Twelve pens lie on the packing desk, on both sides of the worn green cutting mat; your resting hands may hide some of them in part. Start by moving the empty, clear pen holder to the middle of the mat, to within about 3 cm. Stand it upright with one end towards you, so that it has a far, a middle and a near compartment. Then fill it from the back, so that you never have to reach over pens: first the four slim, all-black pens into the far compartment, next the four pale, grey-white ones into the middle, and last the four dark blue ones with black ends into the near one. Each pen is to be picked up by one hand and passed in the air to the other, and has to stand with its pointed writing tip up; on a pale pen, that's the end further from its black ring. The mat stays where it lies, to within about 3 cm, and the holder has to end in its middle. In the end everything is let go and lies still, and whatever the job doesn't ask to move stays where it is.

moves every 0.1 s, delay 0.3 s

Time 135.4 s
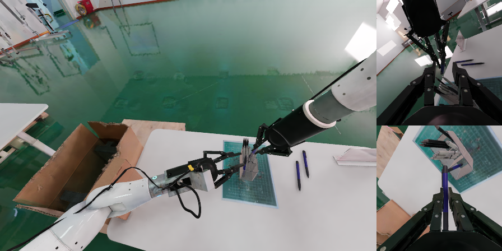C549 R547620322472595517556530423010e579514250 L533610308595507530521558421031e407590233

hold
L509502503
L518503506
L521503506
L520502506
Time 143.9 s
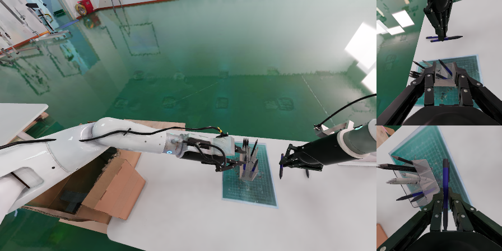C549 R573637317479595524576531442010e596525240 L538618313585552508488534407031e408555271

R467480497496505509491 L488490493508505494500
R468480497496505509491 L488491493508504494500
R468480497496505510491 L488491492509504494500
R470482498496504509491 L489492491509504494500
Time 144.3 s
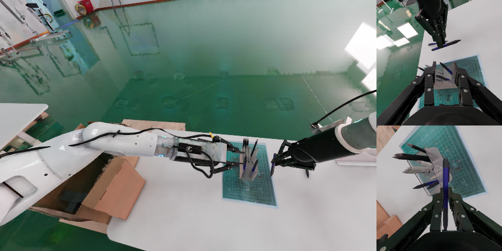C549 R564631316471593521568536436010e595524241 L535615311588546507484545412031e404559267

R473483497496503508491 L489492491508503493500
R475485498497503507491 L490493492508501494500
R479487498497503506491 L491495493506501495500
R483490498498502505491 L493496495505501496500
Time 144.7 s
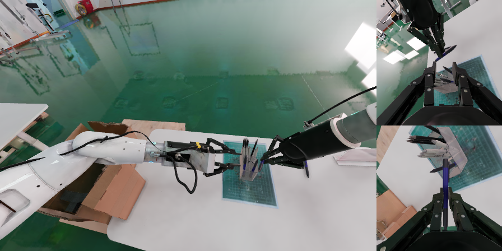C549 R552624315460590518559540429010e593523243 L531610307593537507483559421031e400563261

R486491499498501504491 L494497496504500496500
R489492499499501503491 L496497495504500496500
R490494499499501503491 L496498496503499496500
R492495500e498504502 L496498497502499497500
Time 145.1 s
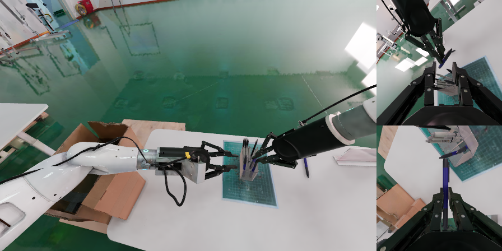C549 R545620314454587516552541425010e592522244 L528608305595529509486567427031e397568255

R492496500499500502491 L497499497502500498500
R493497498498500502491 L497497497503500497500
R494497498498501502491 L497499497503500497500
R493496499 L498500496
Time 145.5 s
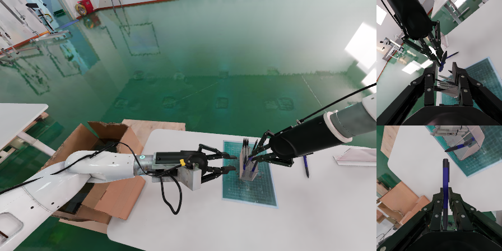C549 R541617314451586516550542424010e591523244 L526607303596524510489571431031e396571251

R496498499
R497499499
R498499500
hold
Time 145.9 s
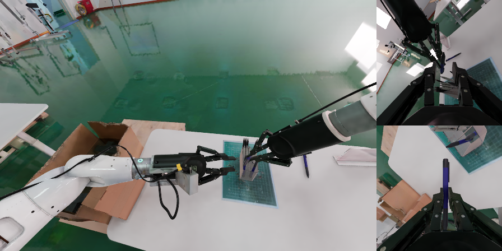C549 R539617314449585515548542423010e590523245 L525607302597521511491574433031e396572249

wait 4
L510503503
L520507504500500499500
L524507503
L522505502
L515502503500500500489
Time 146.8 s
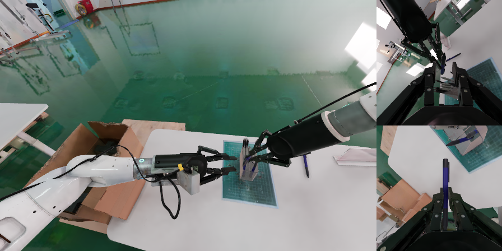C549 R539616313449585514548542423010e590523245 L528607302597521511491574433031e397573249

L509501502500500500489
L504501501500500500472
L502501501500500500478
L501501501500500500489
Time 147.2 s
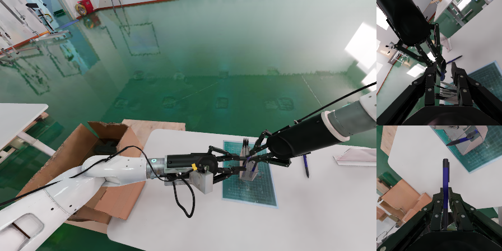C549 R539616314449585514548542423010e590523245 L535609303597520511492574433025e402576251

L501501500500500500491
R500499500500500501517 L501501500500500500491
R500499500500500501517 L501501500500500500491
R506496500501500499513
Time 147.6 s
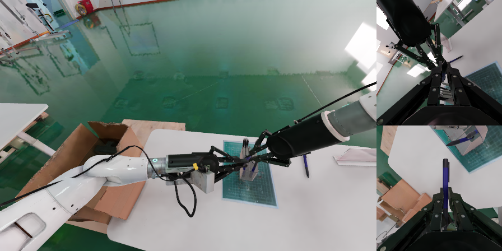C549 R539616314449585514548542423010e590523245 L535609303597520511492574433009e402576251

R512493499501499497500
R525497504503499494500 L503503503494499502491
R530505504504498491500 L505503506488497504491
R535512506505497489500 L506500510488496504491
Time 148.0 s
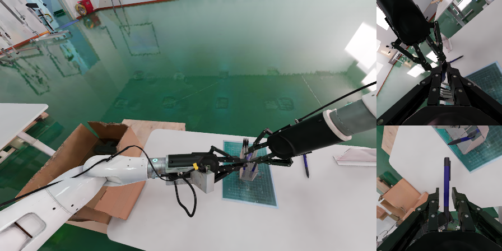C549 R539615314449585515548543424025e591523245 L535609303597520511492574433009e403576252

R535514508505496489500 L505501511488496505491
R528513505504497491500 L504502508490497504491
R528514506504498491500 L505500509492497504491
R532517507504497490500 L506502509490496504491
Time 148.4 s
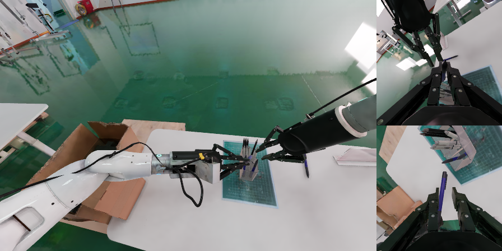C549 R551616316459589519556541428025e592520243 L538610306596527511492561421009e403573256

R534518507504496489500 L507499510491496504491
R532520506504496489500 L507501510491496504491
R533521506504495489500 L509500510491496504491
R534521506504495488500 L510500509491496505491
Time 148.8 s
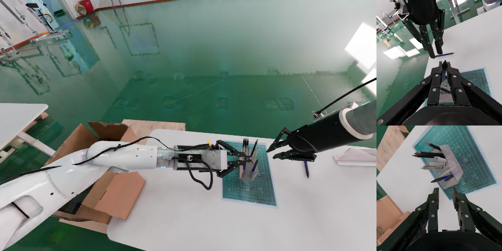C549 R562622319471593523565537433025e594520242 L540612309593534511494546412009e404567262

R523514504502498492500 L507499506496498503491
R522514504502497493500 L507499506496497503491
R528518506503496490500 L507502507491495504491
R533522506503495489500 L510498509492495504491
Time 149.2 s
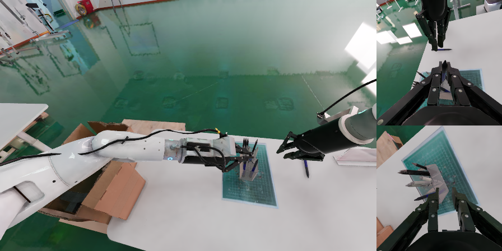C549 R574629322483595527574530440025e595521241 L543613313590541511497533406009e407560268

R521515503502497493500 L507499507496497503491
R522515503502497493500 L507499506496497504491
R528518506503495490500 L508501506493494505491
R534522506504495488500 L510498508494494505491
